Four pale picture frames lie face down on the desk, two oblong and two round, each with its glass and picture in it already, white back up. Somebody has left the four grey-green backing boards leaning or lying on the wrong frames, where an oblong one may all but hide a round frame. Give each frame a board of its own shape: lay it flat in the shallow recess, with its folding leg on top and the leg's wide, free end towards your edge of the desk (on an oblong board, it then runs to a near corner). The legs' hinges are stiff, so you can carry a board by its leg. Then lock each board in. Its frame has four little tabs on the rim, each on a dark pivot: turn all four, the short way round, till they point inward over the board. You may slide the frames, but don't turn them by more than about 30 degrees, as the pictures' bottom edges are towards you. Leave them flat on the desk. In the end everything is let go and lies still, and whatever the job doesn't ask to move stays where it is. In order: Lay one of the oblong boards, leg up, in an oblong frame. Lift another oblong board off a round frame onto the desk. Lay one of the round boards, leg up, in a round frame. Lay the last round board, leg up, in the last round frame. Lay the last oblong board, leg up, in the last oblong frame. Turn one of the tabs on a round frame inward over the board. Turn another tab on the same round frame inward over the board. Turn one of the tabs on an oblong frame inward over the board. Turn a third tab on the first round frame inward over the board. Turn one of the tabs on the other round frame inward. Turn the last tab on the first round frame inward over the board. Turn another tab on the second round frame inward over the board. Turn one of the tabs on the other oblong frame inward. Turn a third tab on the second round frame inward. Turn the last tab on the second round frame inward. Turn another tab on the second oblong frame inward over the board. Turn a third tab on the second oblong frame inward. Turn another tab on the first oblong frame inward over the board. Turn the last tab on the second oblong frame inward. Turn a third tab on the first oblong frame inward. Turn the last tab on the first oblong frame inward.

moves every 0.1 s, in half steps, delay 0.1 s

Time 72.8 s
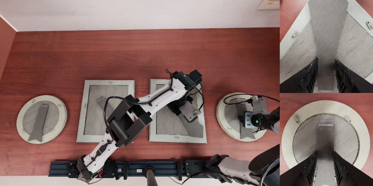C570 R619695293502595532600499498040 L544695300521595477420503440040

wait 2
L496502500
R503498501502502499528 L496500498
R503496501502500499528 L496498493
R504492502502500496523 L497498490
R506488506 L497498490
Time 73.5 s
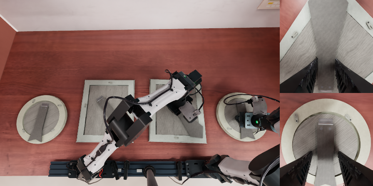C570 R619695293502595532600499497066 L544695300520595477420502440040

R507482508504500495500 L500496493
R508478509506500491500 L501496495
R508466509506500491500 L502496496
R508456509506500491500 L502494496
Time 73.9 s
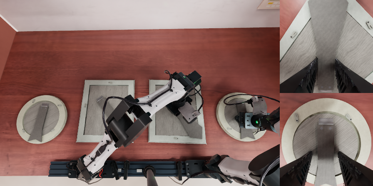C570 R619695292502595532600499497066 L543696299520595477420502440040

R499450505501494490500 L502494496
R493446504497488488500 L503494498
R485452498493480481500 L503494498
R478458495490472476500 L503494498
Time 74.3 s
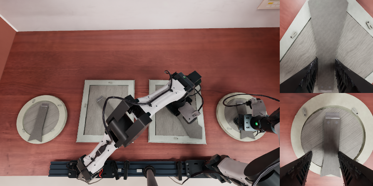C570 R614692289499596527600501499066 L543696299520595477420502440040

R490468499494478478500 L503494498
R485480490491480482500 L503496498
R478490483488480484500 L502496499
R473490483488480484500 L502496499
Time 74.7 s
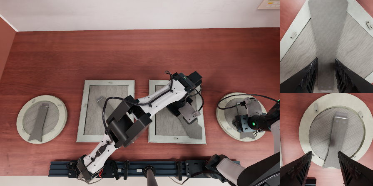C570 R610689286503598520599495511066 L543695299519595477420502441040

R487486494495486484500 L502496499
R491488496494488487500 L502496499
R490490495495490489500 L503496501
R490492495497490490500 L502496499
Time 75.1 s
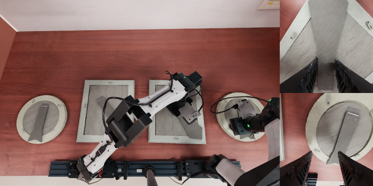C570 R606689283505599514598492519066 L543695299519595477420502441040

R492492495497492490500 L503496501
R492492498497490490500 L503496501
R494490501499492491500 L502496499
R497494502499494494500 L503496501
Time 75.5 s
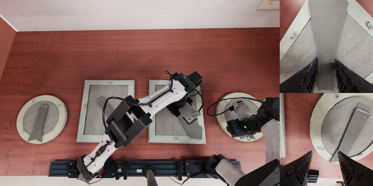C570 R603690281506599510597492523066 L543695299519595477420502441040

R500496504
R501496506 L503496501
R501496506 L503496501
R502494508 L503496501
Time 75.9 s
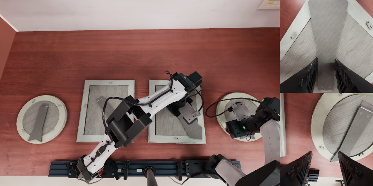C570 R603690280507599508597492524066 L543695299519595477420502441040

R502494508 L503496501
R503494510
R503494510 L503496501
R502494508 L503496501
R501494506
R503494505
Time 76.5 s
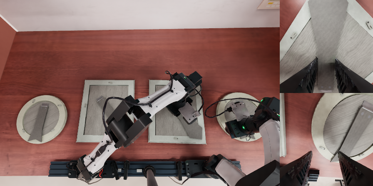C570 R603690280507599508596491525066 L543695299519595477420502441040

R503494505
R502496503 L503498501
R502496503
R502498503
R502498503
R502498503
R502498503
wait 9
R501502502498500501460 L500496500500502500527
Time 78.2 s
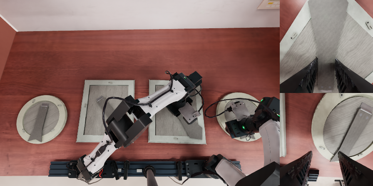C570 R603690281508599508596490526066 L543695299519595477420502441040

R501506502495500503460 L501494502500502500527
R500510500493500504460 L504492502502500499523
R498514497491500505473 L499494505
R500514496493502504488 L494496506504500502500
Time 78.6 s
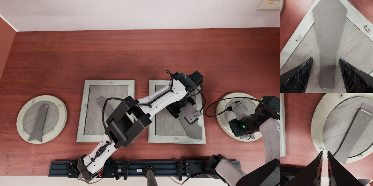C570 R603690281507600507596492526006 L545693298522595476419504441066

R500514496493502504500 L494496509
R500514496494502506500 L491484508
R500514496492502507500 L488474507
R496518493491502508500 L476468515507492503500
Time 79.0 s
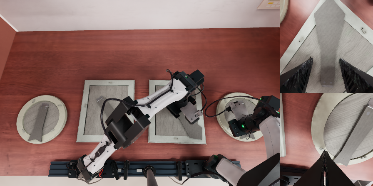C570 R603692281504600504596495526000 L545691298522595476419504441066

R494522490489500509500 L462466523509486504500
R492526486487502510500 L431484525510474508500
R490530483486502511500 L405512525509466515500
R491526485487502510500 L404534528505466520500
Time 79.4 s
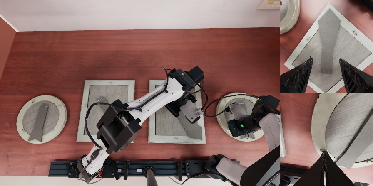C570 R602695280501600499596499526000 L542682298527594481422510438066

R490524483488538507500 L400540528506462522500
R490524483489574505500 L396540528509460523500
R490524483489586505500 L396534526507462524500
R490524483489600505500 L396530528509460523500
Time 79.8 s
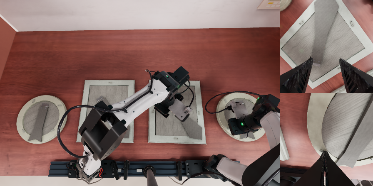C570 R602695280500600498600500509000 L530683300527596488434509426066

R490524483489610505500 L393534528509458523500
R487524482489606505500 L393536525507460524500
R487524482489612505500 L392534526506458525500
R487524482489616505500 L389534525506458525500
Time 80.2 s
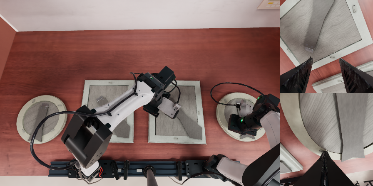C570 R602695280500600497592499461000 L518683302524597496447509415066

R487524482489610505500 L392534523506460525500
R485524483491614505500 L390534523506460525500
R485524483491618505500 L387534522506458525500
R485524483491610505500 L392534519506460525500
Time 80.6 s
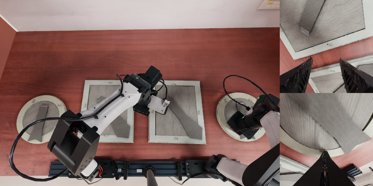C570 R602695279500600497560497420000 L505684305520598502463509407066

R485524483491622505500 L390536520504460526500
R484524486491634505500 L388538516502458527500
R484524486491608505500 L407538512501466525500
R484524486491618505500 L431538507497478523500
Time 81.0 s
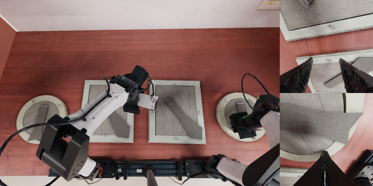C570 R602695279500600497507497400000 L492685307514599507481510402066

R484524486491630505500 L452540501496486521500
R491508496503604501500 L457538498495490519500
R496490505512568497500 L458538497494492518500
R501478509519536493500 L461536498494492518500
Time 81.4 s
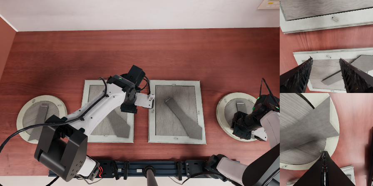C570 R602694280500600498456498410000 L489686308511599508485510402066

R499468505518518491500 L463536497494492518500
R510478497511520495500 L463536497494494518500
R521488488504524502500 L465536496494494518500
R541496487499534505500 L469534495495494515500
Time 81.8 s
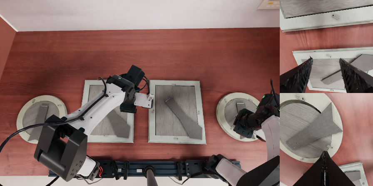C570 R604689282507599509447511416000 L488687308510599508486509401066

R562496490500542504500 L479526496497496511500
R569502491499548505500 L488514500499498505500
R570504488500550507500 L497504502
R574502490501550506500
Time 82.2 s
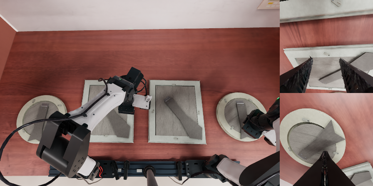C570 R614688282508599508431511429000 L485690308504600506488507401066

R572502491501550506500
R547504493500536504500
R540506492500534504500
R540506492500532504500
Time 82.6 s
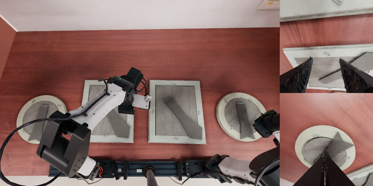C570 R625687282508599507417511445000 L484690308503600506488506401066

R544506492499534505500
R532506490499526505500
R523508488499524505500
R518510487499522505500
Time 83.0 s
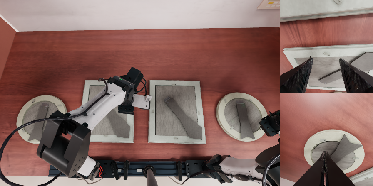C570 R632687282509599507411511456000 L484690308503600506488506401066

R518510487497520507500
R516510488497518507500
R517510490497518507500
R513510487497516507500
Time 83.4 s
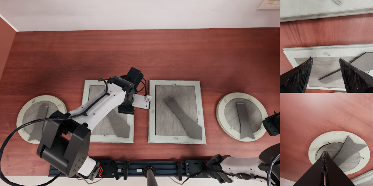C570 R635687282510599507408512463000 L484690308503600506488506401066

R506514487495512508500
R501518486495510508500
R496518486495508508500
R496516486495506508500
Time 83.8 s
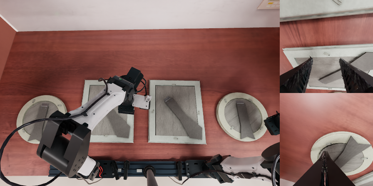C570 R637688282509599507406511466000 L484690308503600506488506401066

R496512486495506508500
R496512486497506507500
R498510485497506507500
R496510486497506507500
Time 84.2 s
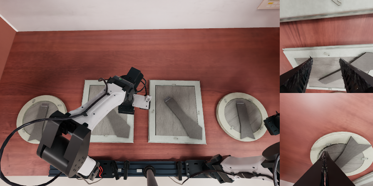C570 R637688282508599506406510467000 L484690308504600506488506401066

R495508489496504505500
R497506495
R498502497
hold
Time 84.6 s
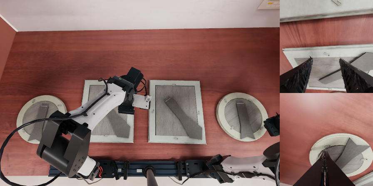C570 R637689281507600505405508468000 L485690308504600506488506401066

hold
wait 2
R495516496496500505500 L498502501500500500460
R491530494495500510500 L497506499498500501460
R490536492493500511500 L497510499497500502460
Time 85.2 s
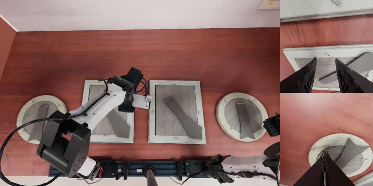C570 R636690280505600504405506469000 L485690308504600506488506401036

R491530494495500510500 L496512498497500502473
R489530493495500510500 L496512498497500502487
R486536492491500512500 L496510498497500502500
R488532491493458511500 L496512498
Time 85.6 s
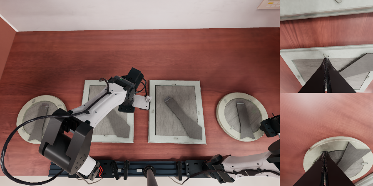C570 R635695279500600500405500469000 L484692307503600504488504401000

R486532492495416510500 L495512499497498502500
R485532490497380511500 L492516495495498503500
R485532490497362511500 L493522492491500505500
R484532489499354510500 L491532489488500507500
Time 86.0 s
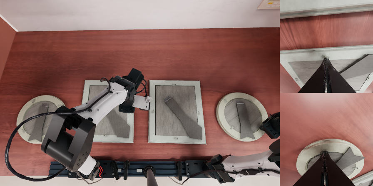C570 R635695279498600500421498438000 L484694307501600502488502401000

R487532489498350508500 L489540486486500508500
R487532489498348508500 L490532487490458506500
R487532489498346508500 L490530487491418508500
R487532489498346508500 L490530487492384507500
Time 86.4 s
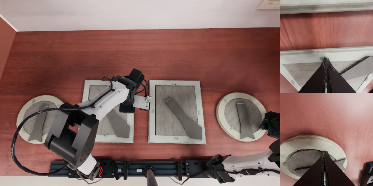C570 R635695279497600499480499402000 L484696306500600499496499400000

R488532488498344508500 L490530487492366507500
R496512493500386500500 L489530486492358507500
R503490498504428491500 L489530486492354507500
R507478500506462487500 L491530485492352507500
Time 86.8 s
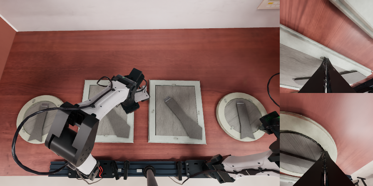C570 R635695279497600499542500409000 L484696306500600499554499416000

R509464504507480481500 L491530485492352507500
R503460520508496486500 L491530485492350507500
R497462537505508490500 L491532485492350507500
R493476562505524497500 L491530485492352507500
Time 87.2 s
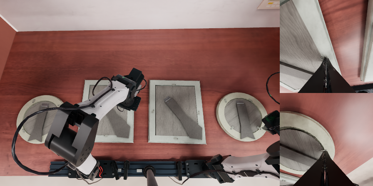C570 R636691280502600501550500413000 L484696307500600499596500472000

R497478588507536496500 L491530485492354507500
R499490568506532499500 L492530484492392507500
R493498565504538502500 L498510492498432501500
R490498572504544502500 L500490500505464497500
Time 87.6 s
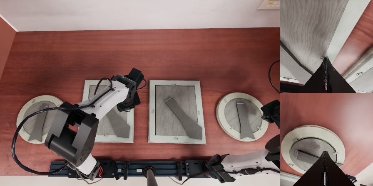C570 R636688291504600503538501407000 L484696307500600499594501534000

R493496565504536500500 L500490500505482497500
R490496569505538501500 L499476503509490495500
R491496573505544501500 L498464501513494494500
R493498562505534501500 L497464502514496496500
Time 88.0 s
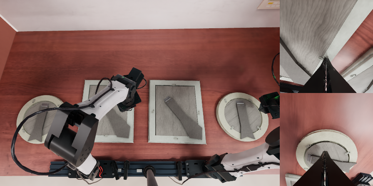C570 R636688301504600504520503402000 L486695308502600501590498543000

R491500562504536502500 L471466499509488499500
R490502565504538502500 L444474492502478503500
R493504554503530501500 L419482491499470503500
R489508532501518502500 L406488492502468503500
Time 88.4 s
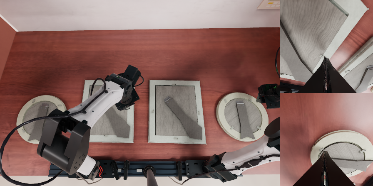C570 R635688311504600505503505400000 L483690310504600506587493548000

R494508513498510501500 L400494490502468503500
R496504509 L424496487500476504500
R495502508 L427496488500478504500
R495500508 L420498488500476504500
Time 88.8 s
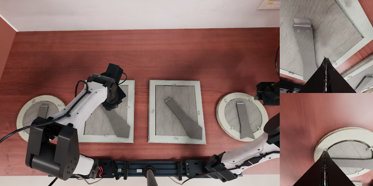C570 R635689313503600504496504400000 L469689311503600507578493562000

R495500508 L406498487500472504500
R495500508 L427496488502478503500
R495500508 L430496489502480503500
R495500508 L423498488502480503500
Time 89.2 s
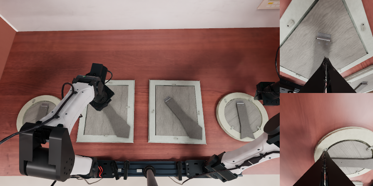C570 R634689313503600504495504400000 L457689311502600507567493574000

R499500505 L409498490502476503500
L430498489500482504500
L432498488499484503500
L426498489499480503500
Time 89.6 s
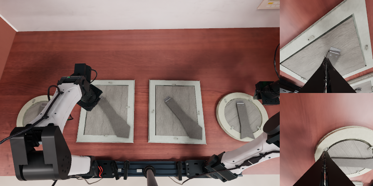C570 R634689313503600504496504400000 L444689311501600508555493583000

L412496490500476504500
L433496494500484504500
L432496497500484504500
L425496499499480503500
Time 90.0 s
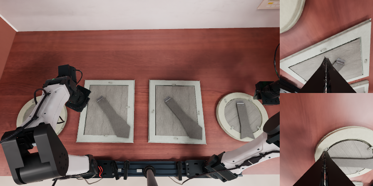C570 R634689313503600504496504400000 L433689310500600508543493590000

L412498497499476503500
L432498497499482503500
L434498496498484504500
L427498500498480504500
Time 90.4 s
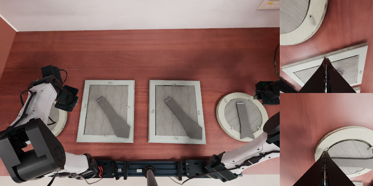C570 R634689313503600504496504400000 L420688311499600509530492595000

L417498499498476504500
L433498494497482502500
L444498492497484502500
L452500494497486502500
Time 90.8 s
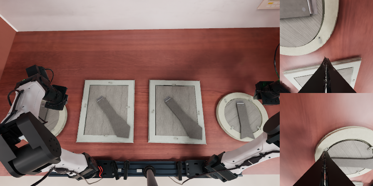C570 R634689313503600504496504400000 L408688312497600509518492598000

L455500495497488502500
L463500492497488502500
L467500492497490502500
L474500492497492502500
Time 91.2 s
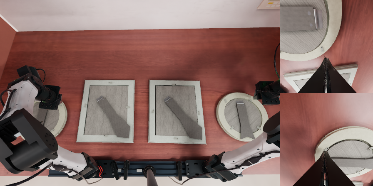C570 R634689313503600504496504400000 L402688312496600509512491599000

L477500493497492502500
L479500492496492500500
L483500492496494500500
L488506491494494501500
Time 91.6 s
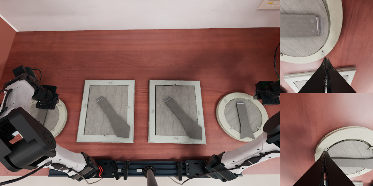C570 R634689313503600504496504400000 L398688313496600509508491599000

L489510490493496500500
L491508489493496500500
L492504491494496501500
L495500491
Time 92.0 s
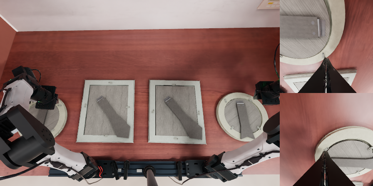C570 R634689313503600504496504400000 L397690312497600507507493599000

L495500491
L495500491
L495500491
L495500491
L494500494
L495500496
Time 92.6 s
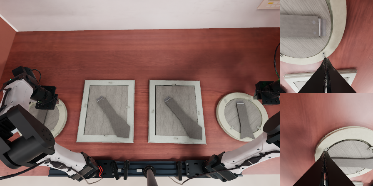C570 R634689313503600504496504400000 L398690312498600507506494600000

L495500496
hold
hold
hold
